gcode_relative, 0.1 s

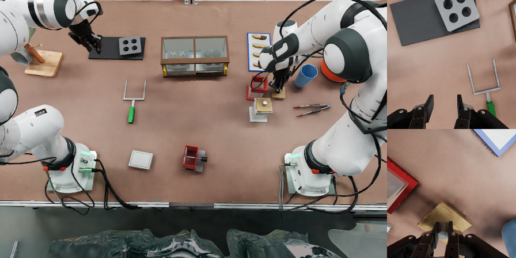R 360 -442 33, -27 -22 -94, 63 -77 0, 18. L 427 416 241, 0 0 -100, -25 -97 0, 41. Camera -234 -27 1034, 36 1 -93, 1 -100 -1

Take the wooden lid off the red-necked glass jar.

T1 G91 G1 X1.3 Y0.0 Z-0.2 A-0.1 B-0.4 C0.2 S5.0
T2 G91 G1 X0.0 Y0.0 Z0.0 A0.0 B0.0 C0.0 S39.9
